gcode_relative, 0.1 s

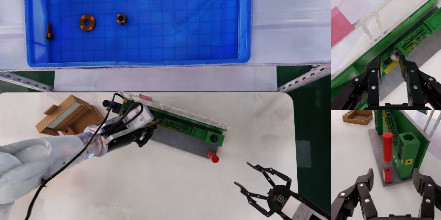R 358 -155 162, 46 79 -40, 87 -50 1, 59. L 508 123 162, 30 -41 -86, -82 -57 -1, 27. Camera 470 4 870, 10 11 -99, 5 -99 -11

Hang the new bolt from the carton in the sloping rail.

T1 G91 G1 X-0.1 Y0.4 Z0.1
T2 G91 G1 X0.1 Y0.6 Z0.1 A0.2 B0.0 C0.0 S30.5
